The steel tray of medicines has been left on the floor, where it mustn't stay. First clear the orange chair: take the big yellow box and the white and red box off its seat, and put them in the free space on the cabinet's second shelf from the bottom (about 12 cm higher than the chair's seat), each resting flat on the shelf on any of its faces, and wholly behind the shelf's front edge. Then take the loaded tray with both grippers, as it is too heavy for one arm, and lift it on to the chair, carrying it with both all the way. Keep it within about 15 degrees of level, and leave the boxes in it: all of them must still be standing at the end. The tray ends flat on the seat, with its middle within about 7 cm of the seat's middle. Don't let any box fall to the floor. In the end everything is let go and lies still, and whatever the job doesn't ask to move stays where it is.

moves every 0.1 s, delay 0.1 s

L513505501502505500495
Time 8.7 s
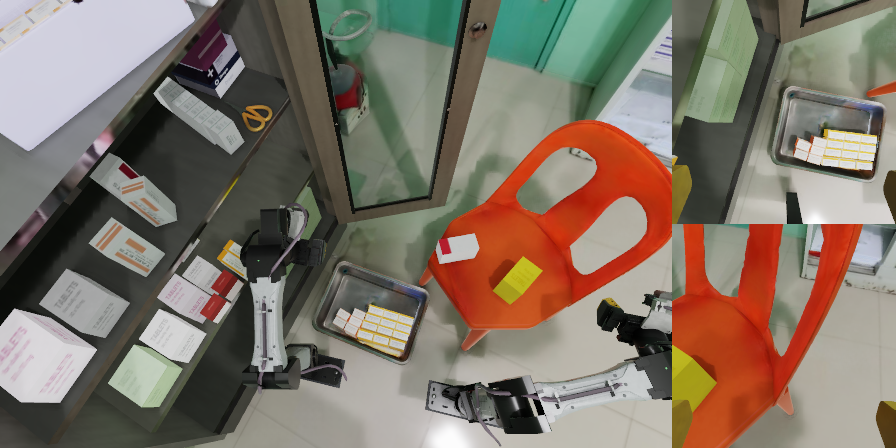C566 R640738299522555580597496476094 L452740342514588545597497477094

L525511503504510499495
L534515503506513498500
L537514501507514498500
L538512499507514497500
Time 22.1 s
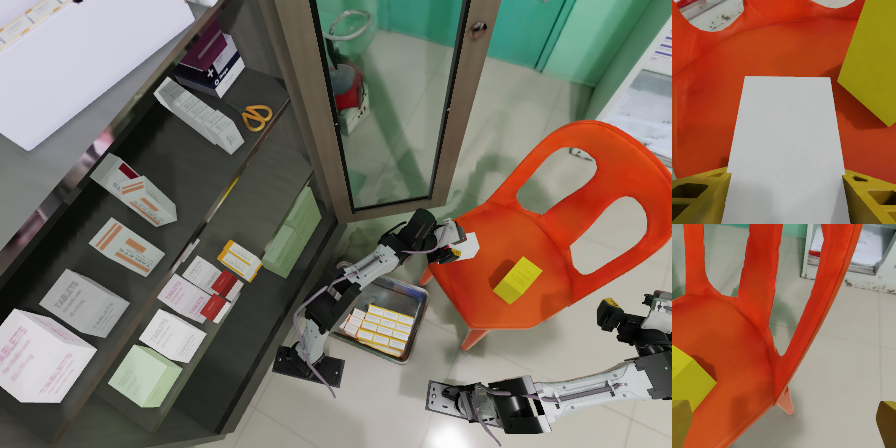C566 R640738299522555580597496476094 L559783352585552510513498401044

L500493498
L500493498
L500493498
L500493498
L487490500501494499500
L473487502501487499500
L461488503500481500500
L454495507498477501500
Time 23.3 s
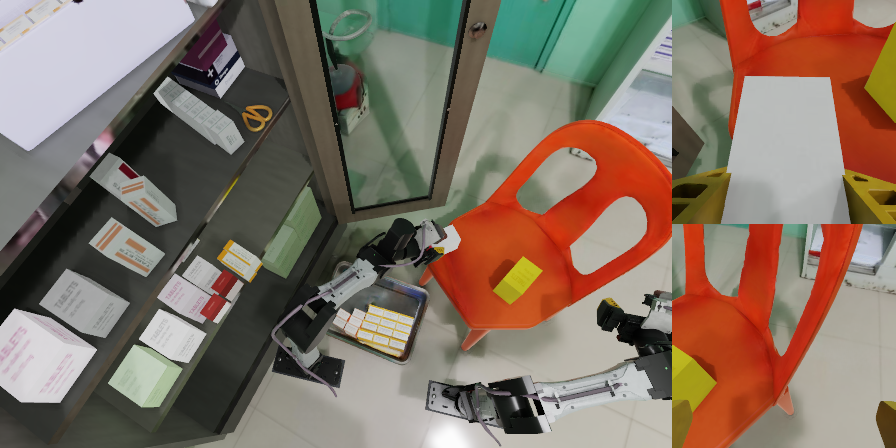C566 R640738299522555580597496476094 L543773352581549534538500408044

L449504512497472502500
L449505512497472502500
L448508511497472503500
L447509510496472503500
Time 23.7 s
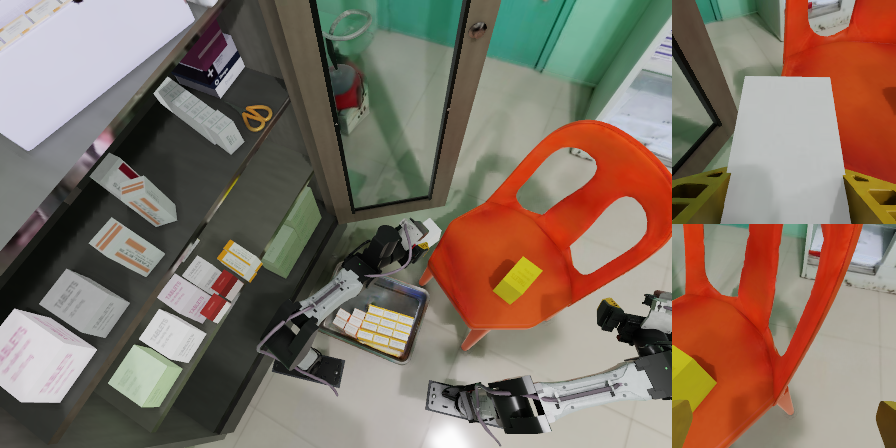C566 R640738299522555580597496476094 L530769354571547552559500419045

L445510510496472503500
L445510510496472503500
L445510510496472503500
L445510509497472503500
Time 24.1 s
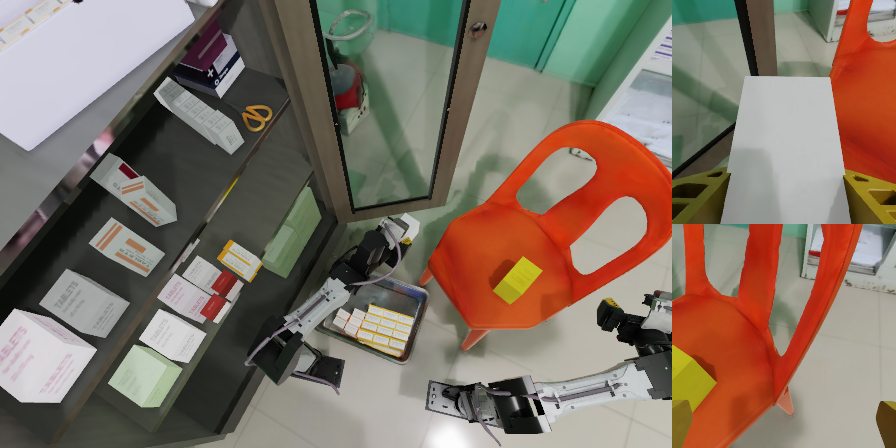C566 R640738299522555580597496476094 L517765356557548567576499435045

L445510509497472503500
L445510508497471503500
L445510508497471503500
L444510507497472503500
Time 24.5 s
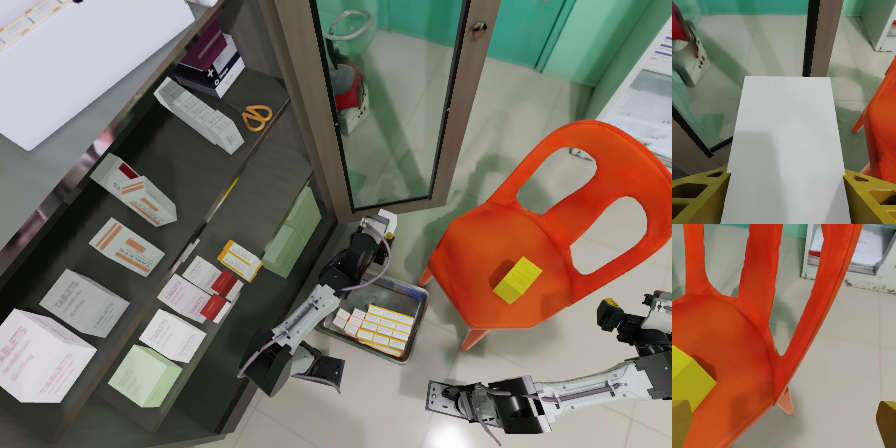C566 R640738299522555580597496476094 L503762359539548578590499456045

L443510507497472503500
L443509506497472503500
L444509506497472502500
L445507506497472502500
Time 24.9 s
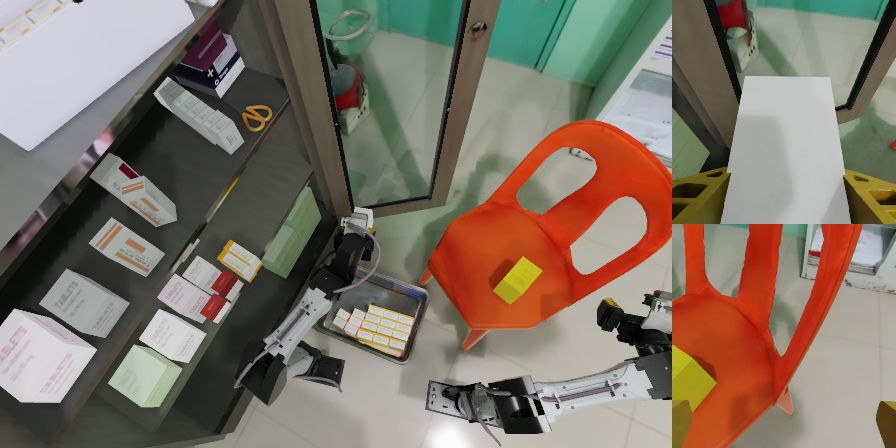C566 R640738299522555580597496476094 L489760361519550585598499478045

L446503506498472502500
L447499507499473502500
L448492508502473501500
L448488509503473501500
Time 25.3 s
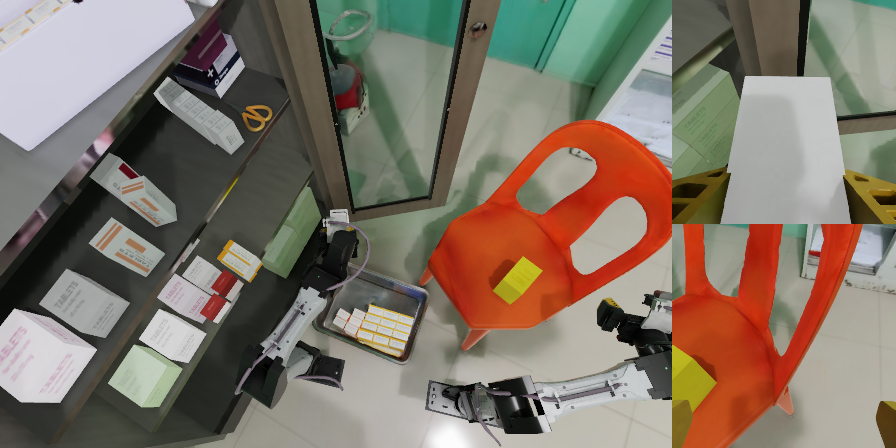C566 R640738299522555580597496476094 L474762362498553585600500502045

L448488507502473501500
L448490507502473501500
L448492507501474501500
L449495507500474502500
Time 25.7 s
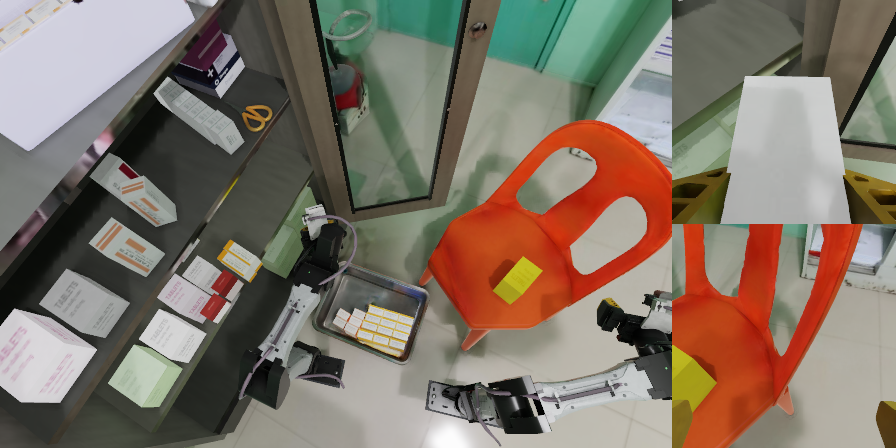C566 R640738299522555580597496476094 L460758364478552583597499526045

L449499508499474502500
L450501508499475502500
L449502508499475502500
L450502507499475503500
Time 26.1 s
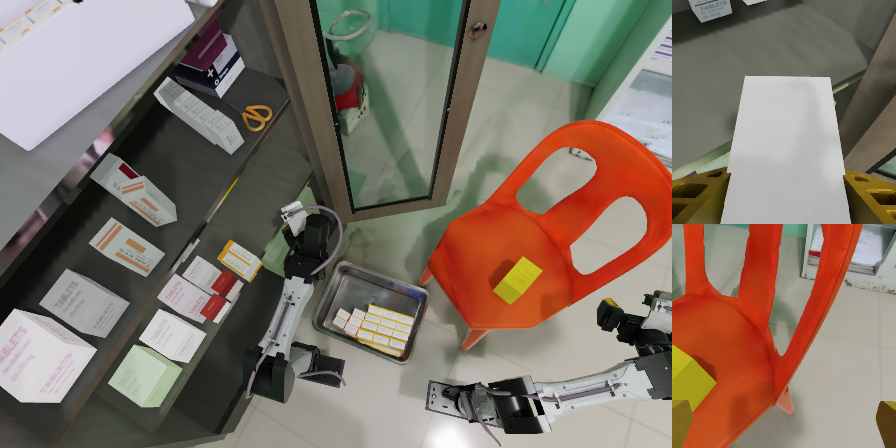C566 R640738299522555580597496476094 L445755367461552576588498547045

L450503507498476503500
L450504506498476503500
L450504507498477502500
L450504508498478502500
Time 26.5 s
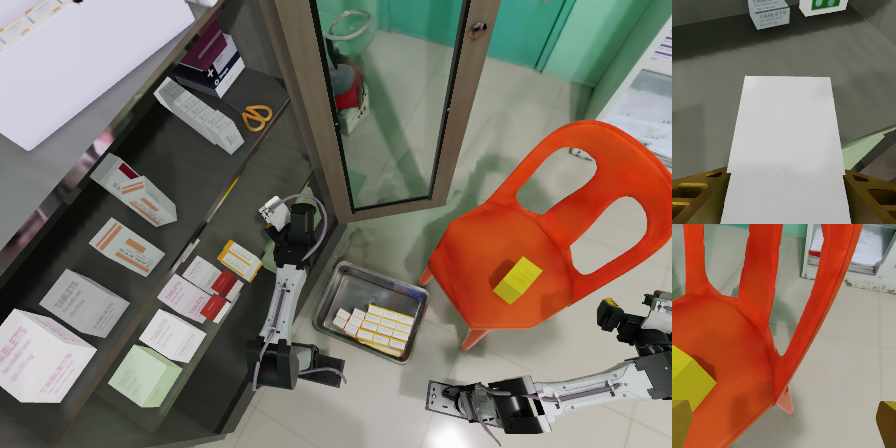C566 R640738299522555580597496476094 L430754370446553565576498565045

L451505510498481503500
L452506512497483503500
L455509515497487503500
L458511518497491503500
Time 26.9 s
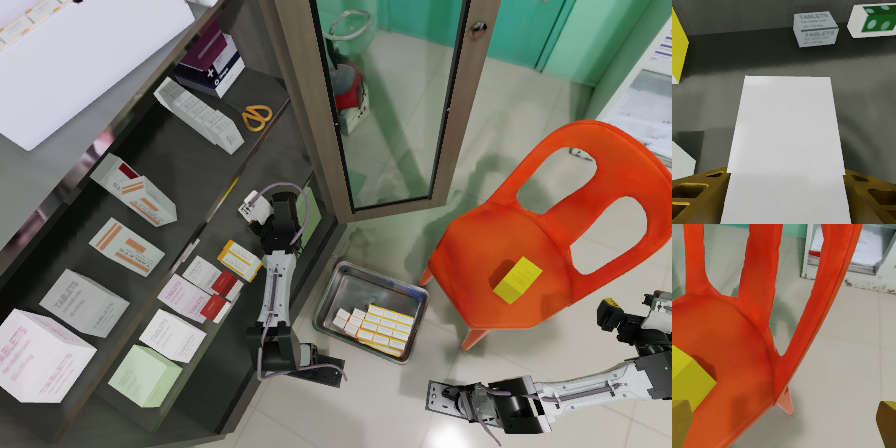C566 R640738299522555580597496476094 L416753374436553555564497577045

L470512514497494503500
L478519512496497502500
L483524510496499502500
L483528509495498502500
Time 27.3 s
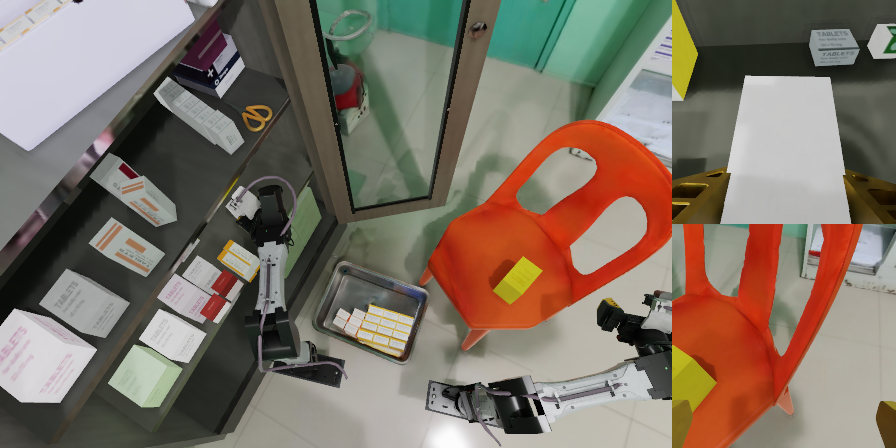C566 R640738299522555580597496476094 L408754378432551553559495580045

L486531505493498502500
L490536501491498501500
L492537498491498501500
L493538496491498501500
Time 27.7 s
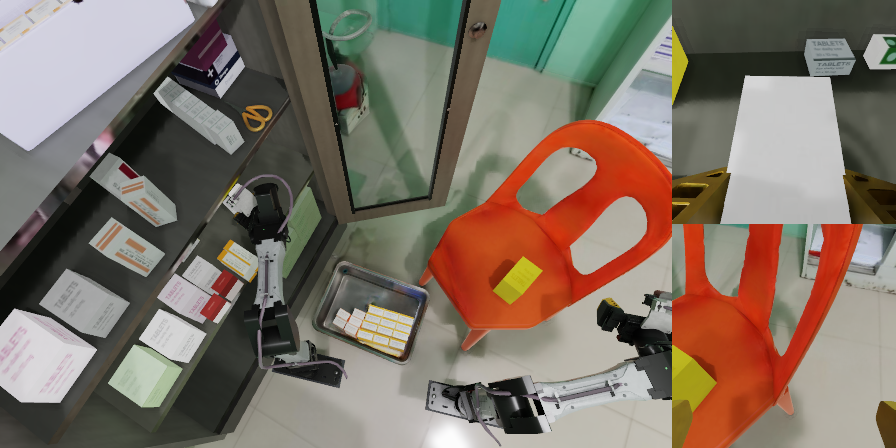C566 R640738299522555580597496476094 L405755381432550554560494580045

L493538496491498501500
L493538495491498501500
L493538495491497501500
L493537495491497501500
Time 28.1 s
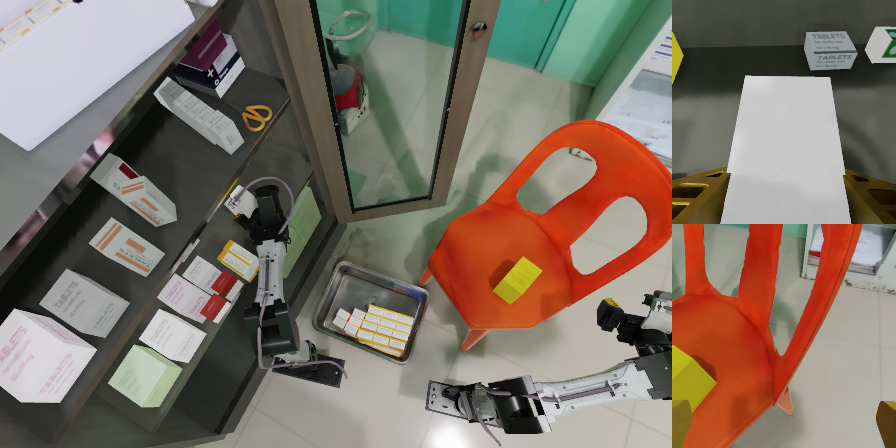C566 R640738299522555580597496476094 L405758382433550555560494580045

L493533495492497501500
L493530494492497502500
L493528494492497502500
L493527494492497501500
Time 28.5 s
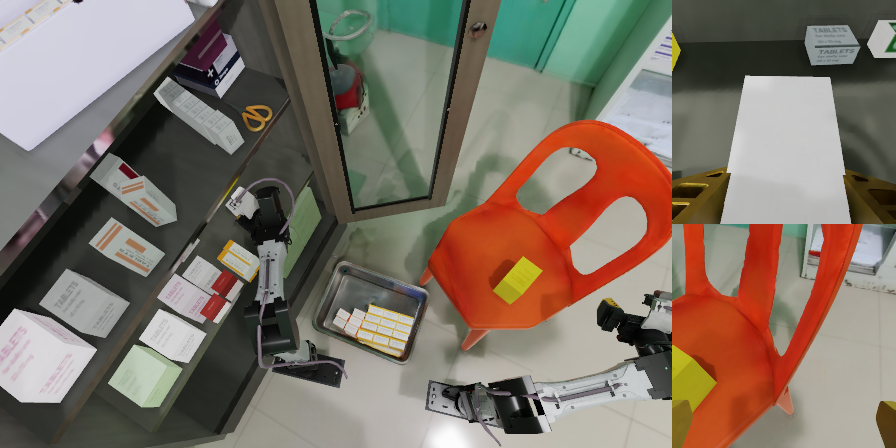C566 R640738299522555580597496476094 L405760382433550555560494580045

L493527494492497501500
L493526494492497501500
L493527494492497501500
L493526494492497501500
L493526494492497501500
L493526494492497501500
L493526494492497501500
L493526494492497501500
L494523494493497502500
L496514495495498502500
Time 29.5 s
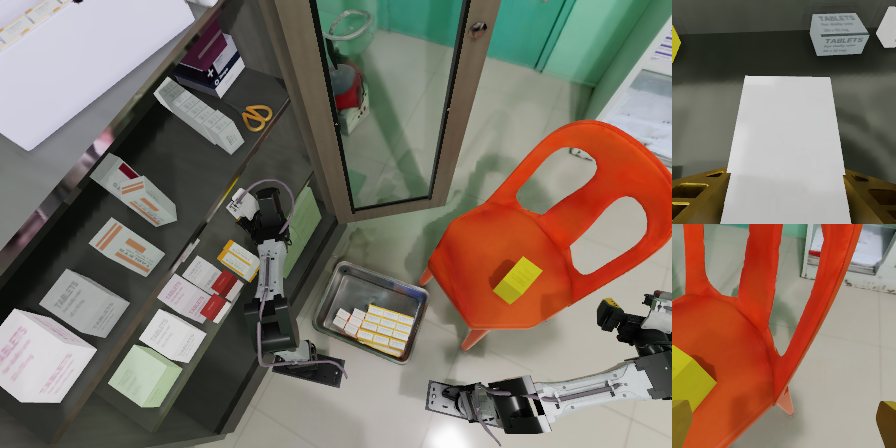C566 R640738299522555580597496476094 L404764381432552552560497580045

L497509496497498501500
L497508497497499501500
L497508497497499501500
L497508497497499501500
L497508496497499501500
L497508497497499501500
L498508496497499501500
L498508496497499501500
L498508496497499501500
L498508496497499501500
L498508496497499501500
L498508497497499501500
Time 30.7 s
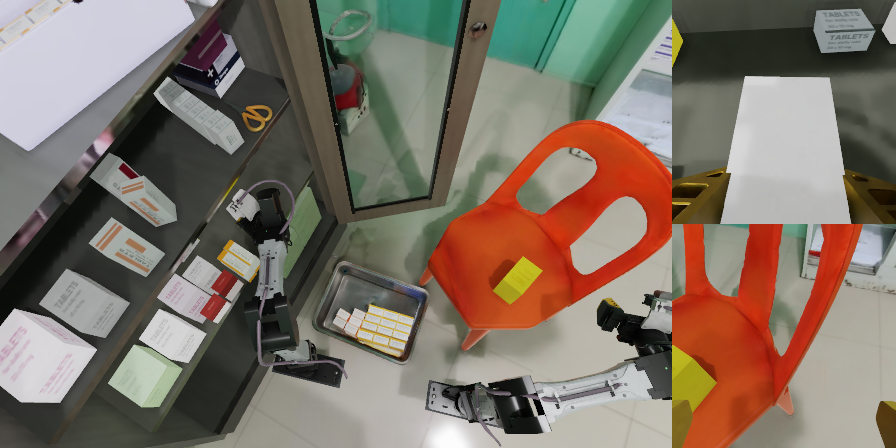C566 R640738299522555580597496476094 L404765381432552552559498580045

L498508497497499501500
L498508497497499500500
L499508497497499500500
L499508497497499500500
L500504499497499500540
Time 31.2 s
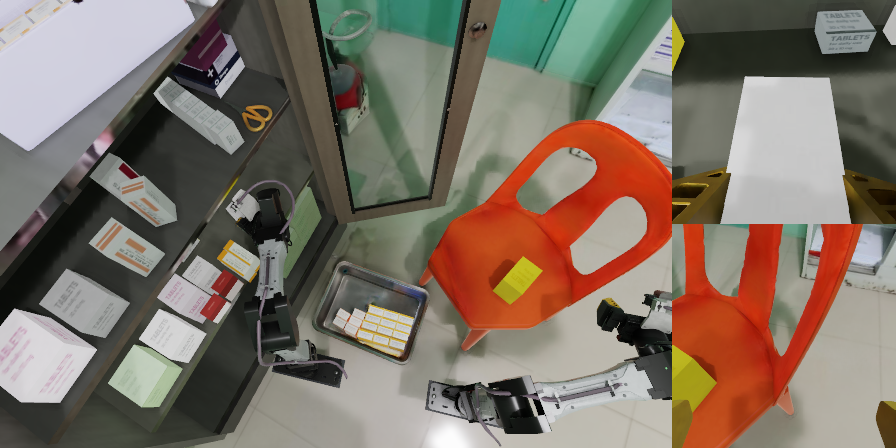C566 R640738299522555580597496476094 L404765381431551551559498581044

L501500500497499500540
L501497501499500500526
L501491504502500500506
L502489505
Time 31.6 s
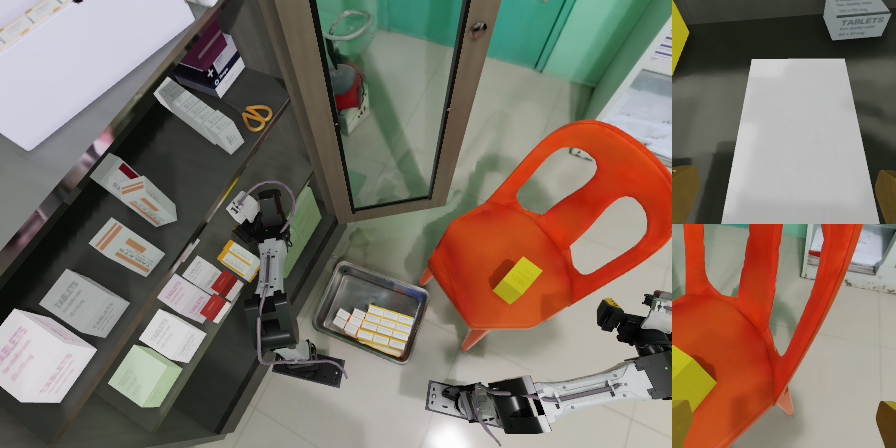C566 R640738299522555580597496476094 L403768380431554548558503581087

L502489505
L502489505
L502489505
L502489505
L502489505503500500500
L502489505503500500500
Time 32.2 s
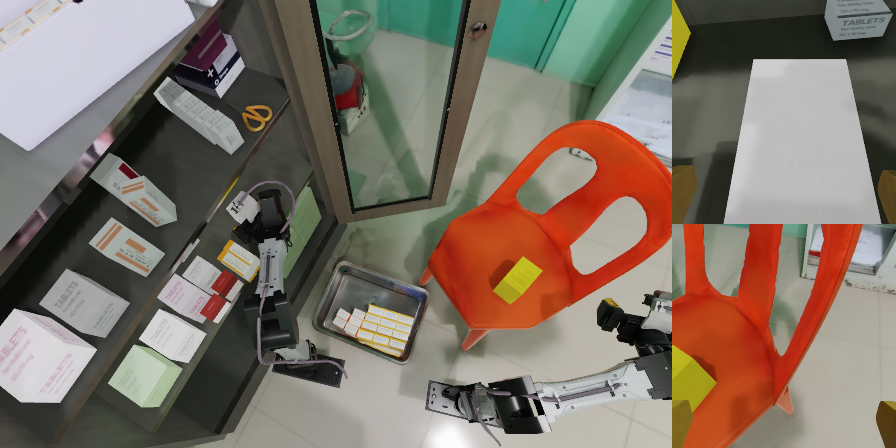C566 R640738299522555580597496476094 L403767380431554548558503581088

L502492504
L502495503
L501495503
L501495503
L501496502
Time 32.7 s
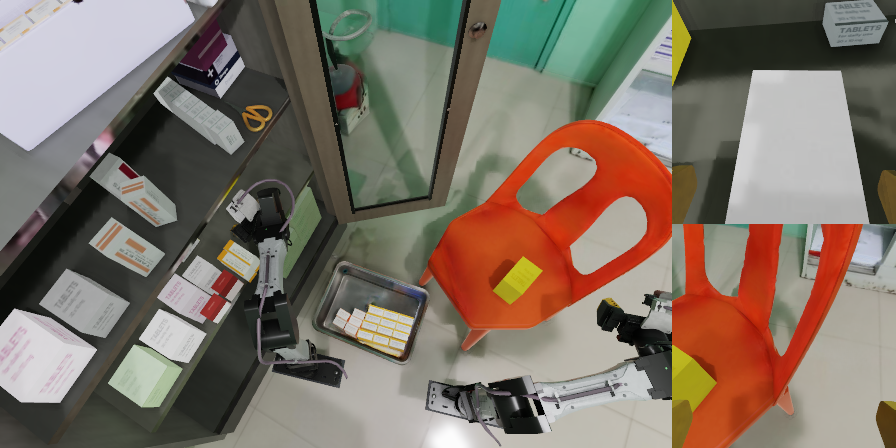C566 R640738299522555580597496476094 L403766380430553548558502581088

L501496502
L501496502
L501497502
L502497502
L501497502
L501497502
L501497502
L501497502
L501497502
L501497502
L501498501
hold
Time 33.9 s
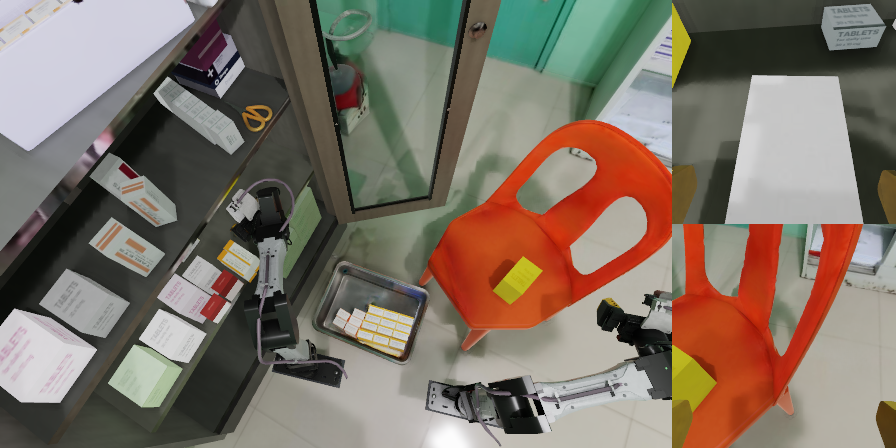C566 R640738299522555580597496476094 L403765381430553549558501582089

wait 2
L511495493
L522491485
L531485480
L534478476505500500500
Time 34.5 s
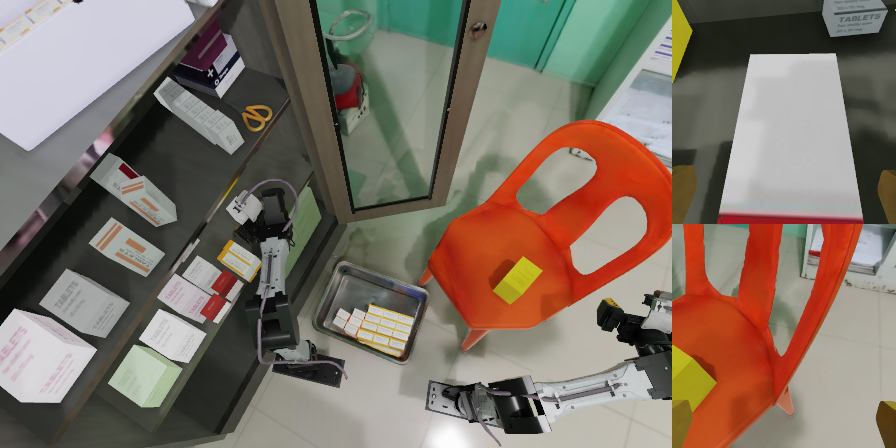C566 R640738299522555580597496476094 L407766379431555547558504581089

L532479472505499500500
L531485470503498500500
L532493471502500500500
L534496474502501500500
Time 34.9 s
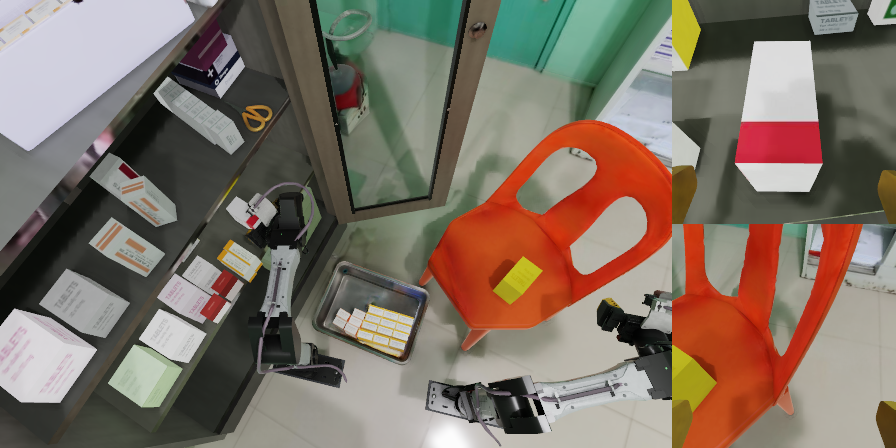C566 R640738299522555580597496476094 L419758372432554550560502580089

L535499475502504500500
L535501476502505500500
L535504476501507501505
L535506477501508501505
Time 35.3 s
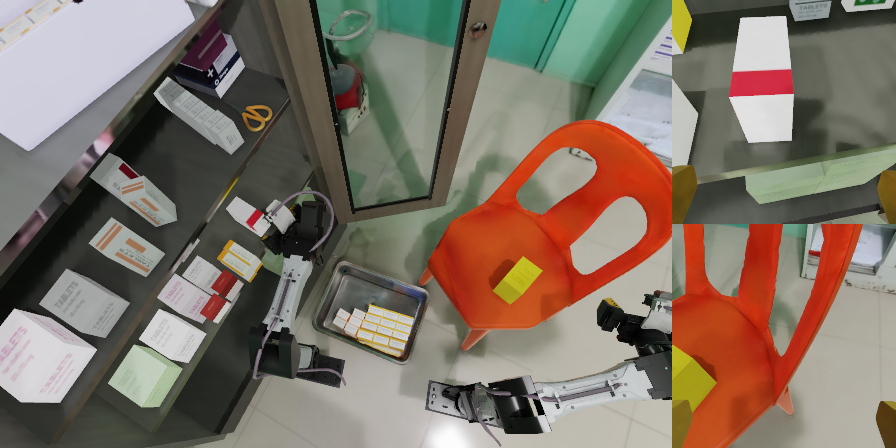C566 R640738299522555580597496476094 L433756366436553555566501575090

L535507478501509501500
L535508478500510501500
L534509478500510501500
L534509479500510501500
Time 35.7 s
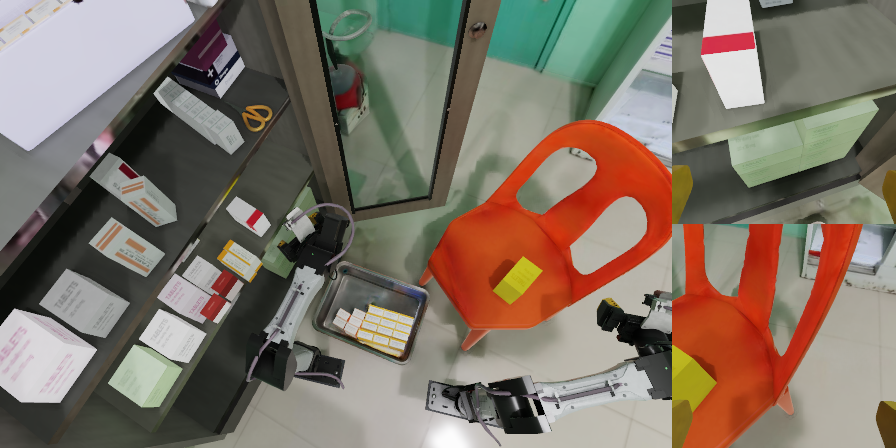C566 R640738299522555580597496476094 L447757361443552564575500566093

L534509479500510501500
L534509480500511501500
L533510480500511501500
L532510480500511501500
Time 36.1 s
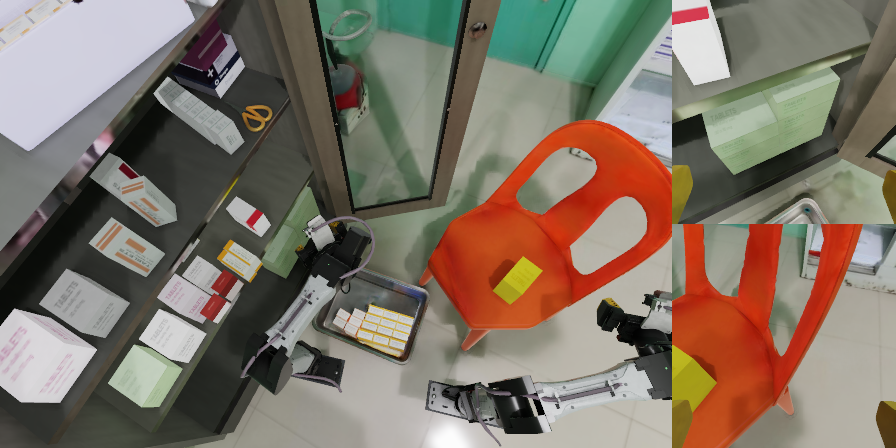C566 R640738299522555580597496476094 L461758356453552571584500555093

L532510480500511501500
L532510480500511501500
L532511481500511501500
L532512482500511502500
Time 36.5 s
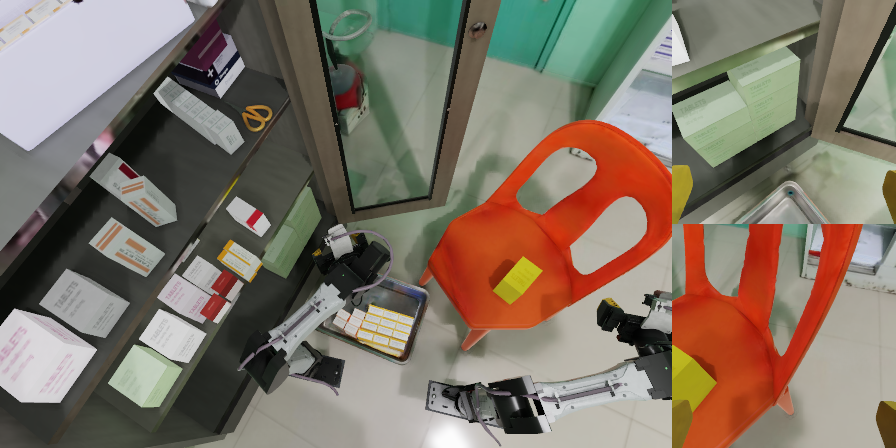C566 R640738299522555580597496476094 L475759350465552578591499542093

L533514482499511503500
L533516483499511504500
L534516484499512503500
L534513485500512503500
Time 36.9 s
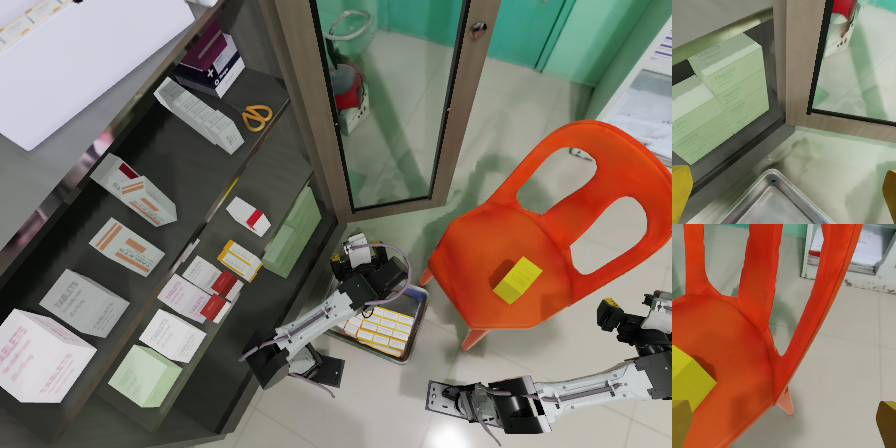C566 R640738299522555580597496476094 L488760345477552582596499528093

L535512485500512502500
L536512486500512503500
L537511486500513502500
L538509486500513502500
